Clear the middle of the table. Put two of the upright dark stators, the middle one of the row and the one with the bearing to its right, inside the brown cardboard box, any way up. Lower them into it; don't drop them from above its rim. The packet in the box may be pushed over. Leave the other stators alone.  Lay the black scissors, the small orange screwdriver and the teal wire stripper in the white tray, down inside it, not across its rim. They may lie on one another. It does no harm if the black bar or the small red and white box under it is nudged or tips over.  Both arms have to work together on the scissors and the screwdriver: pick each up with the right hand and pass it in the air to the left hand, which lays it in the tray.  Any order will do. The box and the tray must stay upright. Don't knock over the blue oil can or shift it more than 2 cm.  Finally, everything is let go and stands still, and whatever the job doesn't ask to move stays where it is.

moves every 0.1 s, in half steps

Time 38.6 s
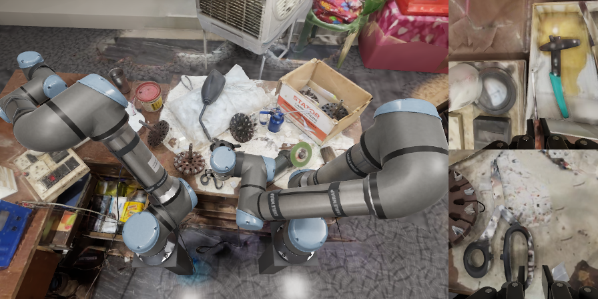C560 R496749359499597526600500503021 L317739419484597484567522570010

L498504500
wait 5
R499522504 L500518500
R498544508 L500538500
R499564514 L500576500
R500576516 L500610498
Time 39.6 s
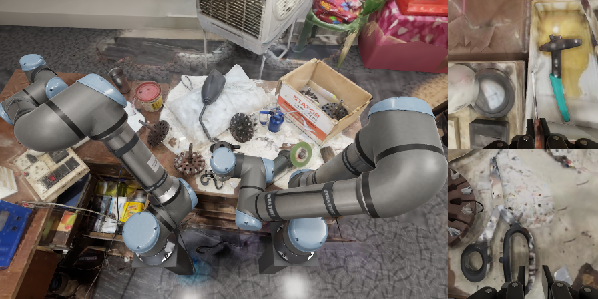C560 R496753360499597526600500503021 L317744419484597484567523570010

R500572516 L500622498
R503564515 L500626498
R501550513 L500618498
R502536509 L500608498
R501524506 L502586499
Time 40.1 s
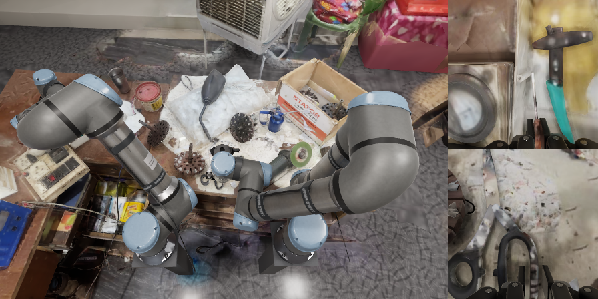C560 R496761362499597526600500503021 L317762419484597484567523570010

R501514502 L502568499
R501508502500502500479 L502548499
R502504500500502500479 L500534500
R502502500500502500479 L500522500
L500514500
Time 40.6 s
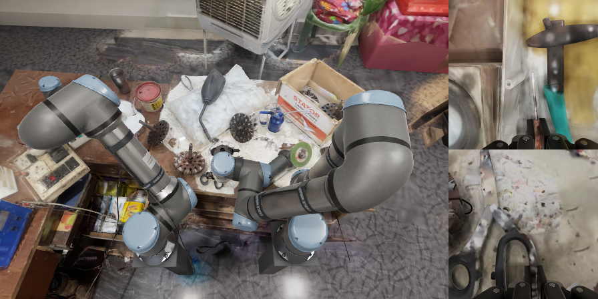C560 R496762362499597526600500502010 L317769419484597484567523570010

R502500500500500500490 L500506500500500500514
R502500500500500500490 L502502499500500500507
R502500500500500500490 L502500499500500500507
L502500499500500500507
hold
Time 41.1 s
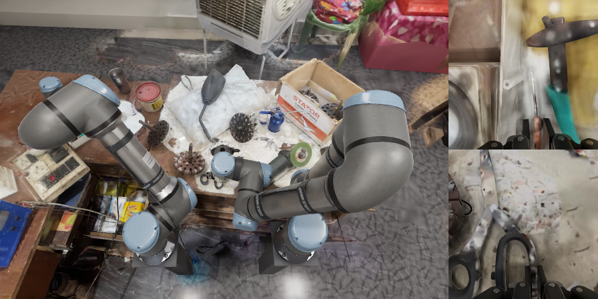C560 R496762362499597526600501502010 L317770418484597484567523570017

hold
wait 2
R505480497 L500476502
R510462494 L500456502
R512424493 L500406502
R508392492 L498362501
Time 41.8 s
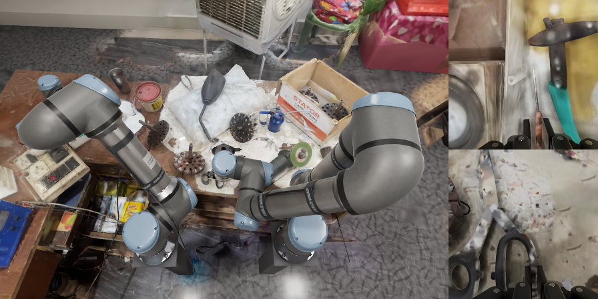C560 R498759362500597526600500502010 L318765418485597484567523570016

R505346495 L501322502
R503312497 L504296501
R492288508500490500490 L523286497500496498500
R481274518500482500490 L543282494501492496500
R453296551500458500490 L581296488502486492522
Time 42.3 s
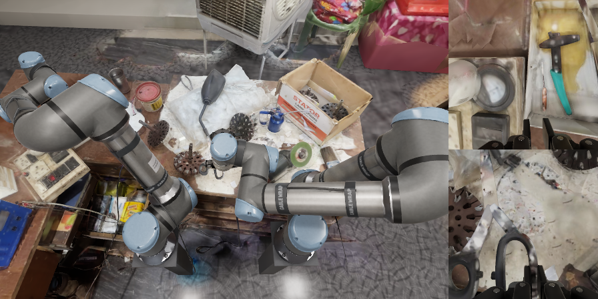C560 R497732362499597526600500505010 L320737418485598483567522571016

R428322578500436500490 L613310483503480488522
R401370606500414500490 L649340477504474484522
R382410627500398500491 L675366471504470482522
R369442640500390502490 L695392467505466481508
R363460647501384502490 L708412464503464478500
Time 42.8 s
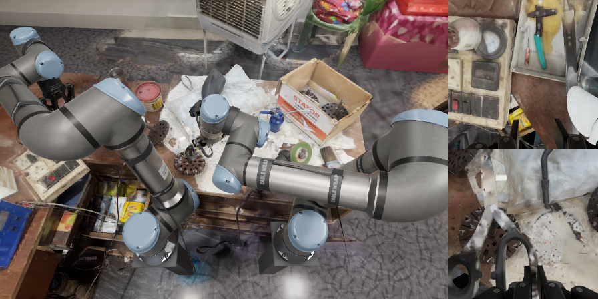C560 R482713377489597522588500547010 L342713415495599484558516580039

R362470651501382502490 L714424464503462478500
R362476651501382502490 L718430465504462476500
R376480635501396502491 L720432465504462476500
R392484619501408502490 L720434463504462476500
R417488592501430502490 L720434463503462478500
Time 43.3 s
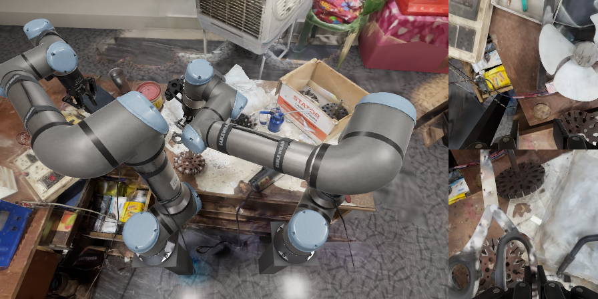C560 R464710397479597513553500585010 L371703410509599486544509589039

R437490567501448502490 L720436463503462478500
R459492544500464502490 L720436463503462478500
R473494529500476500490 L720436463503462478500
R484494517500486500490 L716448464503464478500
R489494510500492500490 L711460465503464478500
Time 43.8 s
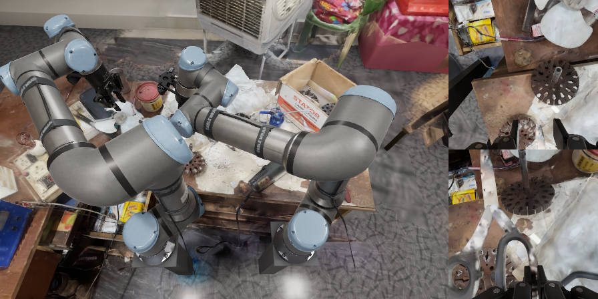C560 R457710405476597508532501595010 L407693404523597492525502597039

R495496505 L675494471502472482500
R495496503 L643524476503478486500
R498496501 L598538484502486492500
R498496501 L564544490501492494500
R498496500 L538536495
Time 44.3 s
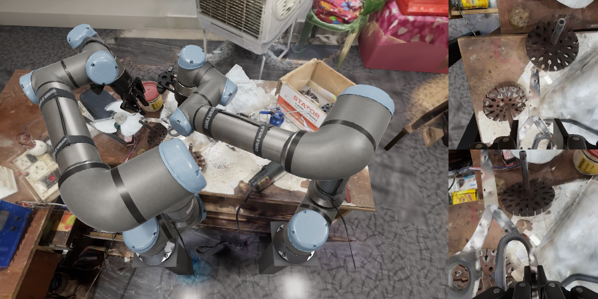C560 R456710406476597507531501595010 L426695401530595496514500599039

L523528497
L513518499
L506510499
L504506501
hold
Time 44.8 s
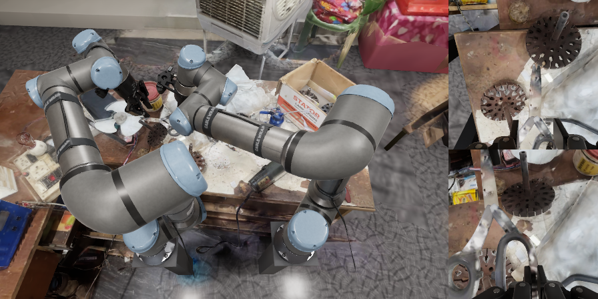C560 R456709406475597507531501595010 L429698401531595496514500599039

hold
hold
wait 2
L504518501500500500491
L510534500500502500491
L516554502500502500491
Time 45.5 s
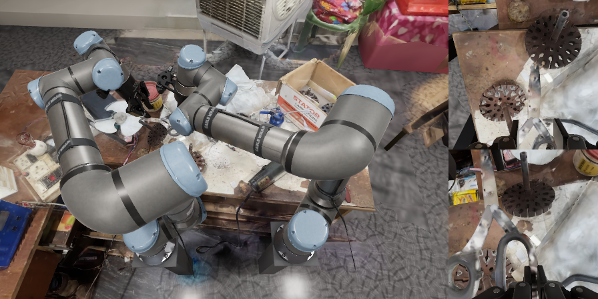C560 R456709405475597507531501595010 L430700401531595496514500599035

L520568501
L520566501
L518558500
L515544499
L511532498
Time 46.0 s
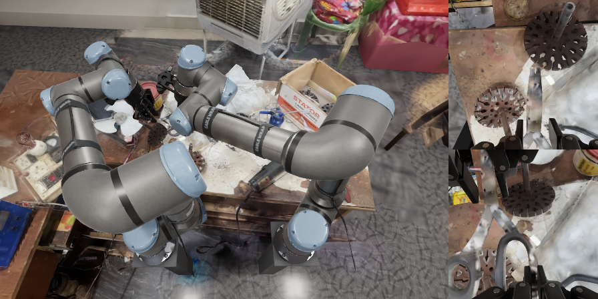C560 R456709405475597507531501595010 L432709401531595496514500599029

L506520499
L502512499
L500506500500500500471
L498504500500500500471
L498502500500500500471
